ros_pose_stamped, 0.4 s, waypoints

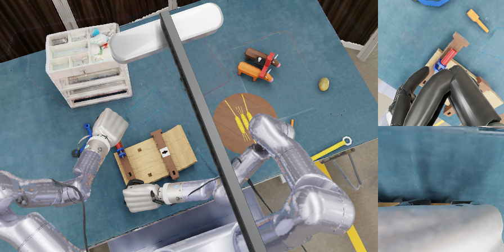R 266 119 26, 34 3 -94, -8 100 0, 33, tips -14 96 115, -32 119 142, -31 74 86, -43 74 67, -58 71 57. L 420 141 138, -9 8 -99, 65 -75 -11, 33, tips 21 94 119, 44 118 142, 34 77 77, 47 83 63, 62 81 51. Camera -24 59 1262, 33 -12 -94, -35 -94 0
right_pose: {position: {x: 0.2661, y: 0.1191, z: 0.0260}, orientation: {x: -0.040, y: 0.984, z: 0.007, w: 0.173}}
right_gripper: {position: 0.0330}
right_thumb: {thumb_x: -0.0141, thumb_y: 0.0958, thumb_z: 0.1155}
right_index: {index_x: -0.0318, index_y: 0.1190, index_z: 0.1421}
right_middle: {middle_x: -0.0312, middle_y: 0.0741, middle_z: 0.0862}
right_ring: {ring_x: -0.0426, ring_y: 0.0742, ring_z: 0.0671}
right_little: {little_x: -0.0584, little_y: 0.0712, little_z: 0.0571}
left_pose: {position: {x: 0.4202, y: 0.1414, z: 0.1375}, orientation: {x: -0.936, y: -0.347, z: 0.027, w: 0.051}}
left_gripper: {position: 0.0329}
left_thumb: {thumb_x: 0.0211, thumb_y: 0.0941, thumb_z: 0.1195}
left_index: {index_x: 0.0444, index_y: 0.1178, index_z: 0.1421}
left_middle: {middle_x: 0.0337, middle_y: 0.0769, middle_z: 0.0770}
left_ring: {ring_x: 0.0467, ring_y: 0.0835, ring_z: 0.0626}
left_little: {little_x: 0.0616, little_y: 0.0807, little_z: 0.0513}

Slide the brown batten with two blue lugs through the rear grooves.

right_pose: {position: {x: 0.2666, y: 0.1190, z: 0.0262}, orientation: {x: -0.039, y: 0.983, z: 0.004, w: 0.177}}
right_gripper: {position: 0.0318}
right_thumb: {thumb_x: -0.0144, thumb_y: 0.0955, thumb_z: 0.1162}
right_index: {index_x: -0.0318, index_y: 0.1201, index_z: 0.1424}
right_middle: {middle_x: -0.0312, middle_y: 0.0741, middle_z: 0.0860}
left_pose: {position: {x: 0.4513, y: 0.1433, z: 0.0923}, orientation: {x: -0.882, y: -0.452, z: 0.113, w: 0.066}}
left_gripper: {position: 0.0298}
left_thumb: {thumb_x: 0.0214, thumb_y: 0.0937, thumb_z: 0.1202}
left_index: {index_x: 0.0444, index_y: 0.1181, index_z: 0.1422}
